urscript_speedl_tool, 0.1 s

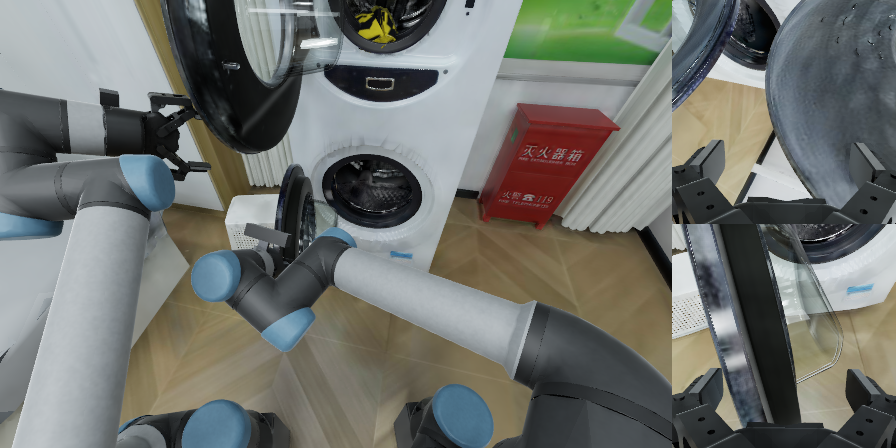R -138 590 428, 19 75 64, 94 5 -34, 85. L -243 293 483, 75 45 48, 33 -89 32, 85. Camera 1231, -2 73 68, 100 3 0

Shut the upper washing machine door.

speedl(in_tool([0.116, 0.295, 0.079, 0.01, -0.10, -0.13]), a=5) # right
rq_move(0) # right
speedl(in_tool([-0.128, 0.109, 0.189, -0.08, -0.07, 1.09]), a=5) # left
rq_move(0) # left
